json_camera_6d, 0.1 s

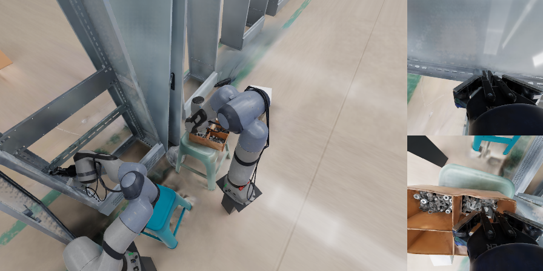R -43 -18 1372, -4 54 84, -97 -21 9, 19. L -897 226 1148, -99 11 4, -8 -43 -90, 13. Camera 1208, 0 -54 -84
{"right": {"position": [-0.043, -0.018, 1.372], "rotation": [-0.231, 0.816, -0.529, -0.972, -0.214, 0.093], "gripper": 0.019}, "left": {"position": [-0.897, 0.226, 1.148], "rotation": [0.084, 0.895, -0.438, -0.082, -0.432, -0.898], "gripper": 0.013}}

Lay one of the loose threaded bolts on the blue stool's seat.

{"right": {"position": [-0.043, -0.018, 1.372], "rotation": [-0.230, 0.817, -0.529, -0.972, -0.213, 0.094], "gripper": 0.019}, "left": {"position": [-0.898, 0.228, 1.146], "rotation": [0.097, 0.896, -0.433, -0.102, -0.424, -0.900], "gripper": 0.000}}
